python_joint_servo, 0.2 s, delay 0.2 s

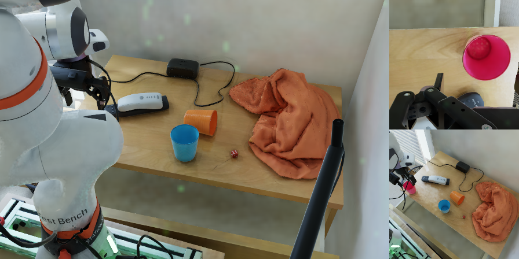R joints 30 -19 -7 -164 -5 145 25, 317 142 143, -1 -2 -100, -4 100 -2, 88. Camera -369 -380 876, 67 22 -71, 30 -95 0
arm.servo_j([0.531, -0.325, -0.120, -2.860, -0.081, 2.536, 0.431])
arm.gripper.move(0.088)

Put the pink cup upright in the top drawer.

arm.servo_j([0.566, -0.289, -0.092, -2.878, -0.054, 2.605, 0.435])
